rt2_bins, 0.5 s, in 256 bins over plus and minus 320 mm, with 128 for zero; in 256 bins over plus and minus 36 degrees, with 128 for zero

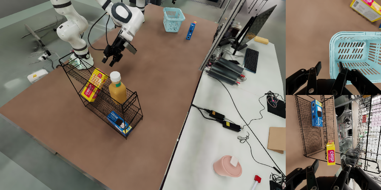R 414 -681 317, -21 -75 -62, -13 -61 78, 70. L 349 760 240, 4 -8 -100, 52 -85 9, 59. Camera 860 -1146 865, -22 54 -81, 88 47 7

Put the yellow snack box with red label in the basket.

0 128 128 128 129 128 128 54 128 128 128 127 129 129 89
